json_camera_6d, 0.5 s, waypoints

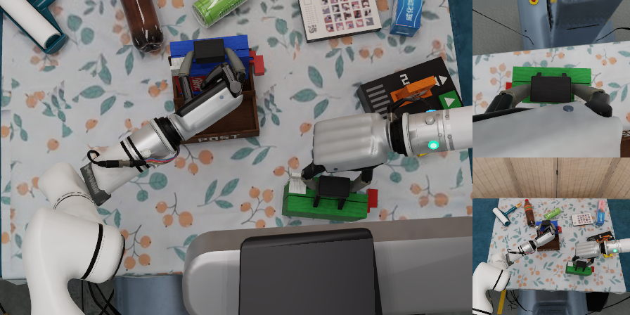R 154 45 915, -3 68 73, -100 -6 2, 48, tips -9 69 129, -8 138 136, -14 92 79, -32 91 75, -51 96 71. L -42 -165 926, -8 -95 30, 100 -9 0, 48, tips -3 63 136, -2 132 144, 8 87 85, 26 89 81, 44 95 78. Camera 1102, 0 -19 -98
{"right": {"position": [0.154, 0.045, 0.915], "rotation": [-0.061, 0.726, -0.685, -0.998, -0.064, 0.021], "gripper": 0.048, "thumb": [-0.009, 0.069, 0.129], "index": [-0.008, 0.138, 0.136], "middle": [-0.014, 0.092, 0.079], "ring": [-0.032, 0.091, 0.075], "little": [-0.051, 0.096, 0.071]}, "left": {"position": [-0.042, -0.165, 0.926], "rotation": [-0.025, -0.302, -0.953, 0.996, -0.087, 0.001], "gripper": 0.048, "thumb": [-0.003, 0.063, 0.136], "index": [-0.002, 0.132, 0.144], "middle": [0.008, 0.087, 0.085], "ring": [0.026, 0.089, 0.081], "little": [0.044, 0.095, 0.078]}}

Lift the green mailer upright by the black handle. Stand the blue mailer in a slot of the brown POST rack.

{"right": {"position": [0.154, 0.045, 0.915], "rotation": [-0.058, 0.725, -0.686, -0.998, -0.062, 0.019], "gripper": 0.000, "thumb": [-0.009, 0.069, 0.129], "index": [-0.008, 0.137, 0.136], "middle": [-0.014, 0.092, 0.079], "ring": [-0.032, 0.091, 0.075], "little": [-0.051, 0.096, 0.071]}, "left": {"position": [-0.042, -0.161, 0.941], "rotation": [-0.023, -0.302, -0.953, 0.996, -0.088, 0.004], "gripper": 0.000, "thumb": [-0.003, 0.063, 0.136], "index": [-0.002, 0.132, 0.144], "middle": [0.008, 0.087, 0.085], "ring": [0.026, 0.089, 0.081], "little": [0.044, 0.095, 0.078]}}
